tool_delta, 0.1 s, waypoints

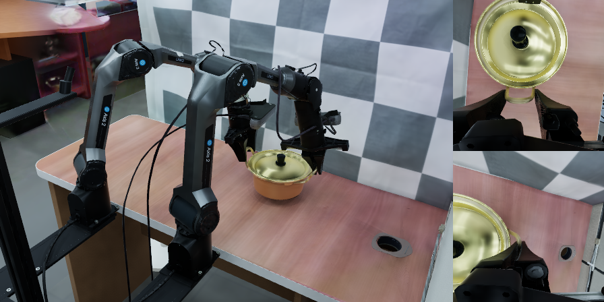R 232 565 940, 25 97 4, 89 -21 -41, 6. L 58 570 1029, 20 97 -12, -44 -2 -90, 54. Camera 666, 0 48 88, 100 -1 0

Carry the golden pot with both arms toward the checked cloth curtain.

R502500512499502502494 L498499515501501500486
